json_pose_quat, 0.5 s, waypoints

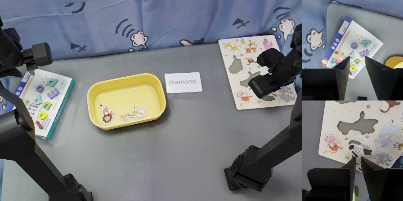R 253 -400 58, -1 1 -100, 30 -95 -1, 8. L 377 335 140, 1 1 -100, 14 -99 0, 30. Camera -22 42 784, 37 -7 -93, -16 -99 1
{"right": {"position": [0.253, -0.400, 0.058], "rotation": [0.003, -0.988, -0.151, 0.003], "gripper": 0.008}, "left": {"position": [0.377, 0.335, 0.140], "rotation": [0.002, -0.997, -0.072, -0.005], "gripper": 0.030}}

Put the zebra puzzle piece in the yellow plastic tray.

{"right": {"position": [0.256, -0.368, 0.086], "rotation": [0.001, -0.984, -0.176, 0.001], "gripper": 0.002}}
